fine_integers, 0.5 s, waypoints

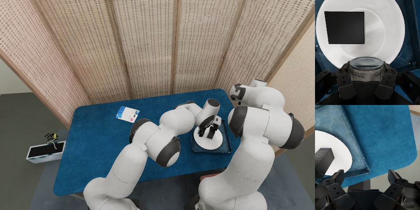R 427 -518 157, -37 18 -91, -42 -91 -1, 85. L 448 -285 79, -1 3 -100, -91 41 2, 56. Camera -86 32 1099, 62 -1 -79, -6 -100 -3
42742,-51806,15701,-29063,6378,6240,8452,44785,-28514,7936,-17012,26356,433,5588

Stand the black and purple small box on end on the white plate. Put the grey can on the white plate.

42546,-51859,16052,-29303,6088,6239,8500,45524,-29243,7239,-17241,26303,169,4213
